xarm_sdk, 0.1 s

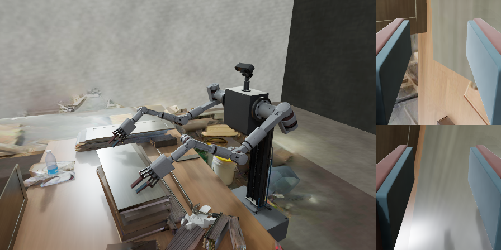R 976 -184 297, 80 26 -53, -51 -16 -85, 30. L 993 370 304, 85 -7 -53, -53 4 -85, 31. Base. Head 0 35. Camera 1245 1307 949, -45 -82 -34, -88 48 0
right.set_servo_cartesian([976.1, -184.4, 297.5, -122.2, 0.2, -72.1])
right.set_gripper_position(330)
left.set_servo_cartesian([993.0, 370.2, 304.4, -121.8, -0.1, -94.4])
left.set_gripper_position(332)
base.move(0.0, 0.0, 0.0)
head.move(0.0, 34.9)

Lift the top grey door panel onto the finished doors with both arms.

right.set_servo_cartesian([976.5, -184.9, 295.7, -122.2, 0.2, -72.1])
right.set_gripper_position(322)
left.set_servo_cartesian([994.3, 369.8, 305.5, -121.4, -0.2, -94.5])
left.set_gripper_position(326)
base.move(-0.1, 0.0, 0.0)
head.move(0.0, 34.8)
